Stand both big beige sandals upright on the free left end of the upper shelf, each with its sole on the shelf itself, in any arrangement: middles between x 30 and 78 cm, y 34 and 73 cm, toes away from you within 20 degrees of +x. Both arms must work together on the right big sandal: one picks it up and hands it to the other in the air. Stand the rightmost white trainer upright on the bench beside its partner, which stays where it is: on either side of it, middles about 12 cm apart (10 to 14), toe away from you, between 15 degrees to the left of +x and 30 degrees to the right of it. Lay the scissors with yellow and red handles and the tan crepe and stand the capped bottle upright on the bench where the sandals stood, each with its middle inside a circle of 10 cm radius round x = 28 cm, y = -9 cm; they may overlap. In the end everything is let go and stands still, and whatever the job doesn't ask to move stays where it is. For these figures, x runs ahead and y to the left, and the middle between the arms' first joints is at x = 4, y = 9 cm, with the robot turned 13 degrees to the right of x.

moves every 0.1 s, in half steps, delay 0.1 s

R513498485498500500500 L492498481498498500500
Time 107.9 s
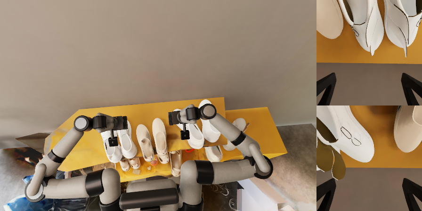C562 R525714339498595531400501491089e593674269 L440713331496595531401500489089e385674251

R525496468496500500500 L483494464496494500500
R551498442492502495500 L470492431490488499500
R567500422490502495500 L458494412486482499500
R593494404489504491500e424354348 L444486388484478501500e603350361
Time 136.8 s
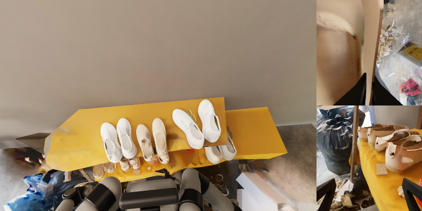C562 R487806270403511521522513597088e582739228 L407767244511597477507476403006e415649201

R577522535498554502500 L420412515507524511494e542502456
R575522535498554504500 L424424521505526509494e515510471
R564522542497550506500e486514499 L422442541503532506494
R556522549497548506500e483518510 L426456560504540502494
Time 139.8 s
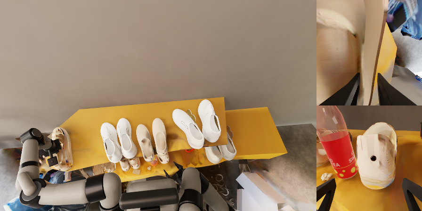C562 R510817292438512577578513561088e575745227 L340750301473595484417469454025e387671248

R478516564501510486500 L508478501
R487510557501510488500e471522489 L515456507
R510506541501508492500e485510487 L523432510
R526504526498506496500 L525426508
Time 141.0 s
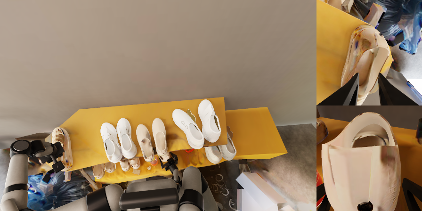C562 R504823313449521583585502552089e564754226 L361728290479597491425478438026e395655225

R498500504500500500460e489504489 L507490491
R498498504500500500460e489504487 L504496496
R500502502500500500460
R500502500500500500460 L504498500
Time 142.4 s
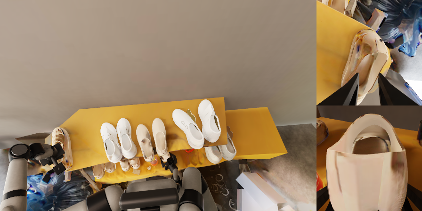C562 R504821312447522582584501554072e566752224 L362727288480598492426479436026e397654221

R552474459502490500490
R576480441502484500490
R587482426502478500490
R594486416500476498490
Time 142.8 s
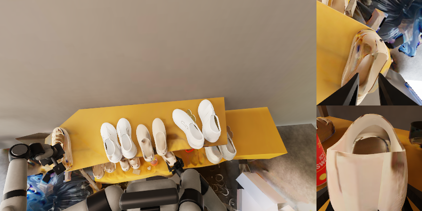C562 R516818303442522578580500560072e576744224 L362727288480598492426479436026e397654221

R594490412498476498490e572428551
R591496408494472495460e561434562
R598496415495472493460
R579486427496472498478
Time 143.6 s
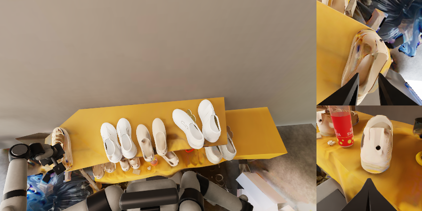C562 R539815281425524561563500578000e591729233 L362727288480598492426479435026e397654221

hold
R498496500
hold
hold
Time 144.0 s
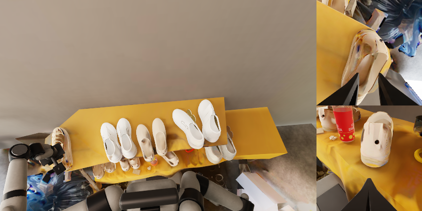C562 R541815280424526560562499579000e592728234 L362727288480598492426479435026e397654221

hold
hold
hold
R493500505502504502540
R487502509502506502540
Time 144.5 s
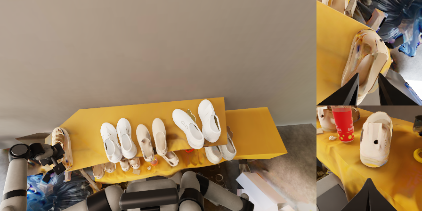C562 R541815280425526560562499578004e591728234 L362727288480598492426479435026e397654221

R478504520502512502540
R471506527502516502540e488518503
R463506531504516504540e482526502
R464508543506516505533
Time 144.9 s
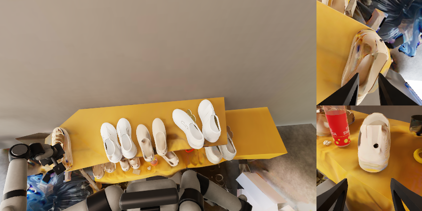C562 R536816283429524566568502573065e589731233 L362727288480598492426479435026e397654221

R467512549506516501516
R462514543504514502505
R460512545504508502500
R459512552
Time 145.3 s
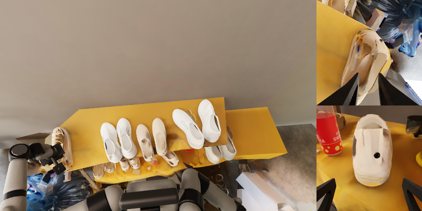C562 R528819290435521573575502566088e584737231 L362727288480598492426479435026e397654221

R457512554
R457512554
R458508546
R462508541
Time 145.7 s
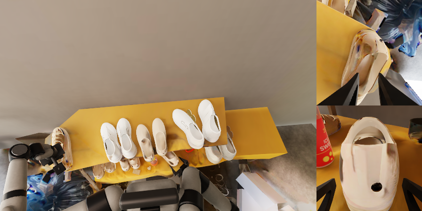C562 R521821301436520574576501565088e579743231 L362727288480598492426479435026e397654221

R471506529
R478504522
R489502511
R494502503
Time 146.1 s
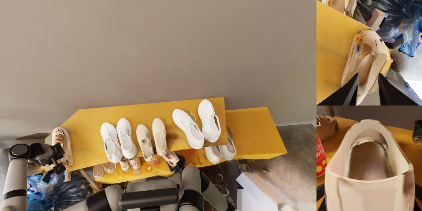C562 R516822307436519575576501565088e576746233 L362727288480598492426479435026e397654221

R496502500500500498460
R496502500500500498460
R496502500500500498460
R498502500500500498460
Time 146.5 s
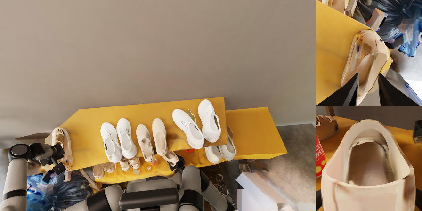C562 R516822307436520575576501565073e576746233 L362727288480598492426479435026e397654221

R498502498500500500460
R498504498498500500460
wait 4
R502490496
R505480492
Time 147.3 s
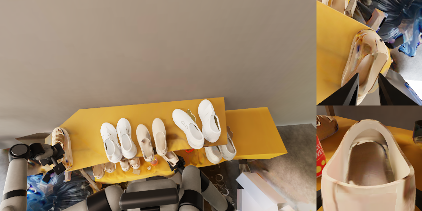C562 R516822307436520575576500565073e576746233 L362727288480598492426479435026e397654221

R507478493
R507478495
R504482502
R502488504
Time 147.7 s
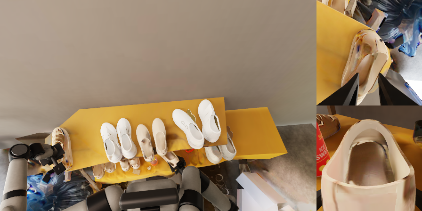C562 R516820305436522573575501566073e579743233 L362727288480598492426479435026e397654221

R502492504
R502492504
R501490506
R501490506
R502492504
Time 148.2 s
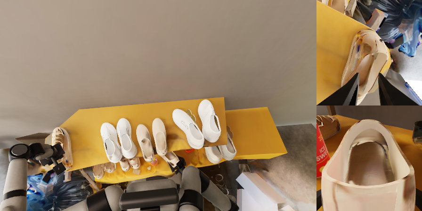C562 R516819305436522574576501565073e580743233 L362727288480598492426479435026e397654221

R502494502
R500496502
hold
hold
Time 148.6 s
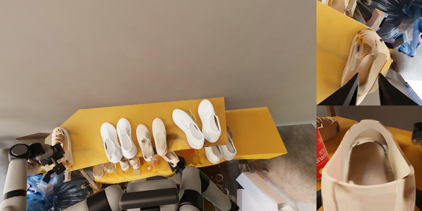C562 R517819305436521574576501565073e581742233 L362727288480598492426479435026e397654221

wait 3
R517496486500498500490
R535492469500494500490
R562496439500490498490
R580498421498486496490
R589500408497482494490
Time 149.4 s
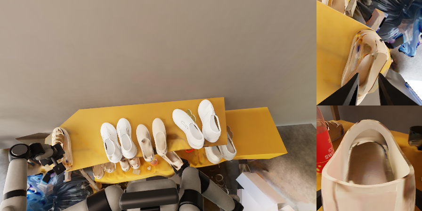C562 R524815298433518572574501568073e584738233 L362727288480598492426479435026e397654221

R594502398497478492490
R579500403497476494490
R567498408494476495490
R542498417496474496490
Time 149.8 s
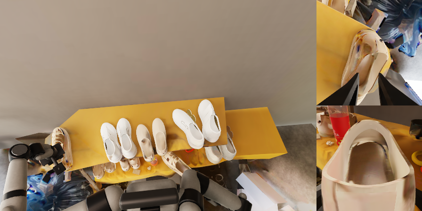C562 R541815279425522562563500577073e590730235 L362727288480598492426479435026e397654221

R525496426496472496490e506488521
R494498439496466498490e504492524 L517508492500494498500
R474496457498466500490 L534516481500486496500
R441492483502466500490 L559530467501476494507
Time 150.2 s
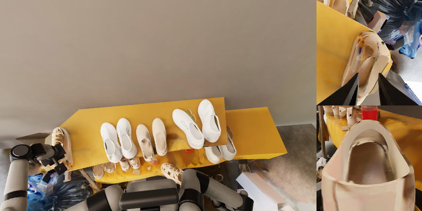C562 R543813264413524543545502589073e592727238 L366729287482598491429481432026e398654218

R413494482500466502490 L574538461501468492507
R386494492500466504490 L587556454499464490509
R374496496500468502490 L587564454501460492506
R365492506502470504490 L589572454499458492500
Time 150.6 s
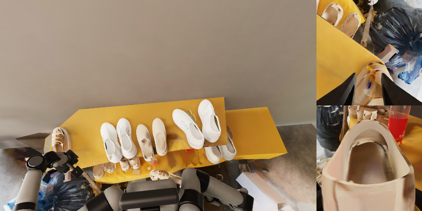C562 R525812262406523525526503596073e592727240 L381738279489599488445484418036e402654210

R367490510502472504490 L588572458499458492500
R367492510502474502490e475536506 L588572460497458492500
R365488510502474502490e469542505 L588576458495460491500
R365488510504474502490 L588578458493460491500
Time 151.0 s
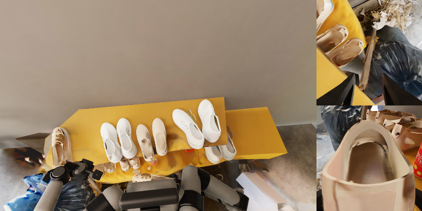C562 R498811263402521506507505600073e588733240 L400753271500599484472485405037e406656204

R365486510506478505490 L588580458493460493500
R367486504504480504490 L585576466490462495500
R369486500504482502490 L589572470488466495500
R385486506504484502490 L584562478488472495500
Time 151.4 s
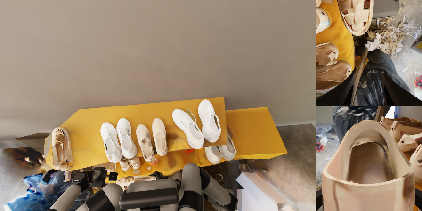C562 R472809263402519491492503600073e579743239 L417769263509598480501480402037e403657209

R399484509504488502490 L578556481489476493500
R423492507504492500490 L561544488492482495500
R440498500502492500490 L551536487492486497500
R460500498500494498490 L537526489494492497500
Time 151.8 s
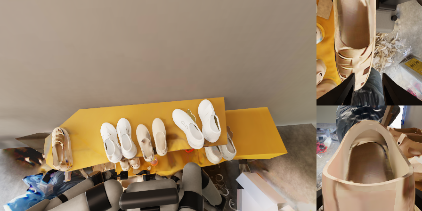C562 R454806265403518485485501599073e569751239 L431779260516596476518474405037e395662224

R472500499 L529518493496496498500
R486500499 L512510499
R492500499 L506504501
R496504498
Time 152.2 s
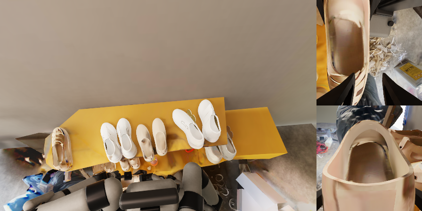C562 R449806265403518484483501599073e565753239 L435782258518595474521471407037e392666230

R496504498
R498504496
R498504496
R498504496
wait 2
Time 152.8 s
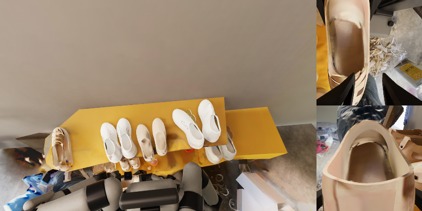C562 R449806265403519483483501598073e565754239 L435782258518595474520471406037e392666230

hold
L502520498
L507540495
L507558487
L510564483
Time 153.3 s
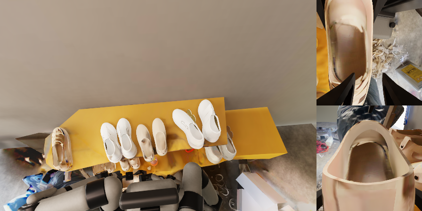C562 R449806264403519483483501598073e565754239 L437788258518595476521472406037e390671236

L512558481
L512552481
L507538487
L505528490
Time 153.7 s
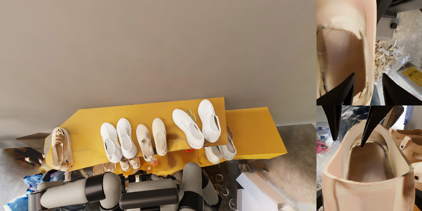C562 R449806264403519483483501598073e565754239 L439798256518595475520472406037e388679244

L503514494498498500463
L496506498498498500463e503500512
L494502499500500500478e503496508
R500500504 L496500504502502500494
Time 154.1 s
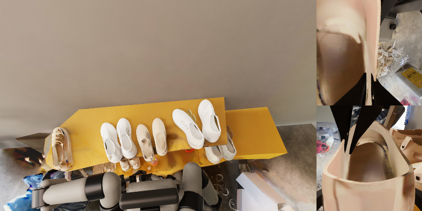C562 R449806264403519482482501598073e565754239 L439800254519595474521470407006e388682246

R501500506 L498500504502502500494
L498500502500500500494
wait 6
R500500498500500502517
R500500498500500502517
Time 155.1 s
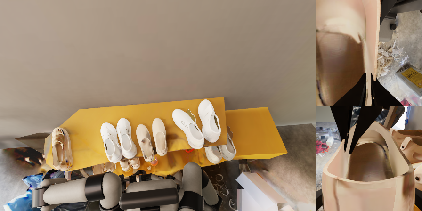C562 R449806264403518482482501598074e565754239 L439800255519595474521470407006e388682247

R500498498500498500515
R502504498
R502504498
hold
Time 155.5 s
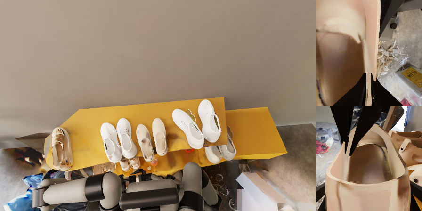C562 R448806264403518482482500598088e565754239 L439801255518595474521470407006e388682247

hold
R518500502
R533496507
R559492509 L482490498
R575488513 L466478495
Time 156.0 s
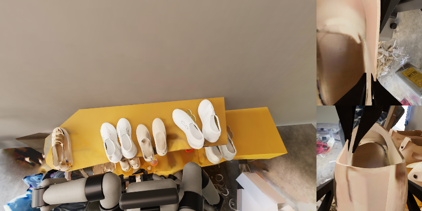C562 R454804265403517482482501598088e569751240 L438800255519595474521470407006e389679244

R580494503502508500500 L457454492502506500494
R577500493502516502500 L461434490502510500494
R583504494498522504496 L461406492502512498494
R592508500496526504500 L453386492504514498494
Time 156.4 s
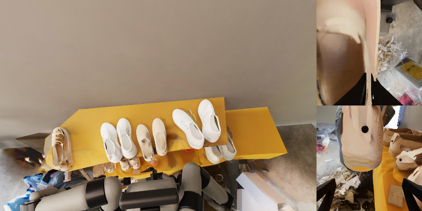C562 R468803267402516490489499599088e578744241 L431790252518594472515469406006e393669231

R602510523498530504495 L446376493506516501494
R606510532498530504500 L446376493506516501494
R594512543498526502500 L450382493508518503494e625478365
R579508553498522502500 L450388493509520507494e614490400
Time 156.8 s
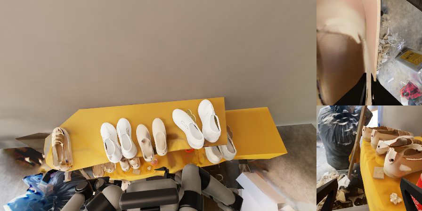C562 R490804274401512511512501599083e585737240 L421762250516595472499472404006e413657196

R560504566500520504500 L460408498506524505494
R550504571502518502500 L463424513506526505494
R538502564502514502500 L464442539506538503494
R529498553502510502500 L463458555504546500494
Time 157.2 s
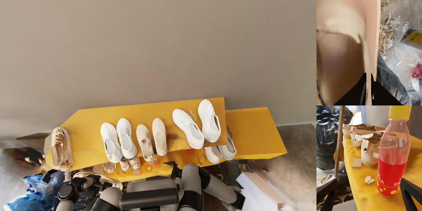C562 R500805287404511524525502597083e586735242 L413746252506596474478476405006e421656189

R519498536502508502500 L451472576500554500494
R514500525502506502500 L442480587498558500494
R505498512 L431488598496556500494
R502500504 L427496600496552500494
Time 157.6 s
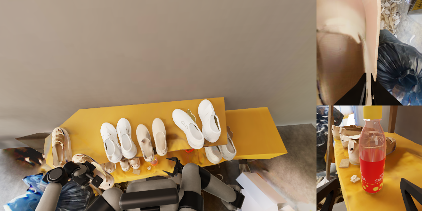C562 R503806292405510528528502596083e586736244 L400741269494596474445475421006e407655204

L426502604496544502494
L428508606496538504494
R500498504 L430512604497534506494
L433514600497532506494
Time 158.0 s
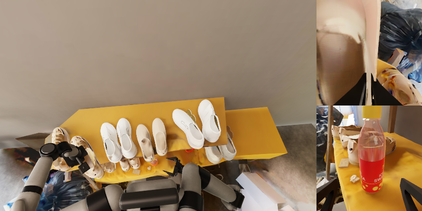C562 R503806292405510528528502596083e586736244 L385740287485596475428472437006e395657224

L444514589498526504494
L450516580498522504494
L462518563498518502494
L469518551498514502494
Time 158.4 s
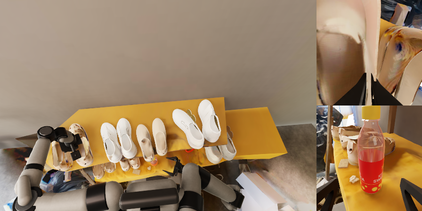C562 R503805293405510528529501596083e586736244 L371742307476595478419468451006e390663243

L485532531498510502494
L493544515
L502542504
L500528504
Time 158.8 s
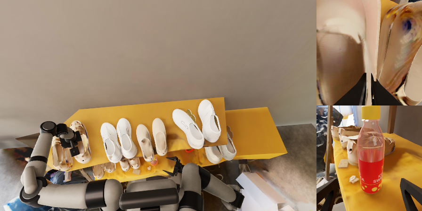C562 R503805293405509528529501596083e586736244 L368748310474594477417466456006e389667250

L500512504
L500508504
L502506502
L502504502
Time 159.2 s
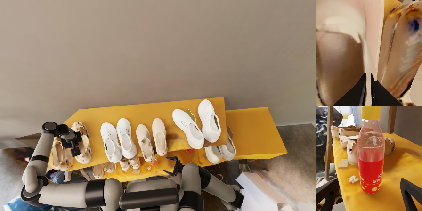C562 R503805293405509528529501596083e585737244 L368749310474594478417466455006e389668250

L502504502
L502504502
L502504502
L502504502
R479502508 L502504502500500500521
R458504518 L502504502500500500521
R440506523 L502502500500500500517
R436506522
R436506516 L502480502
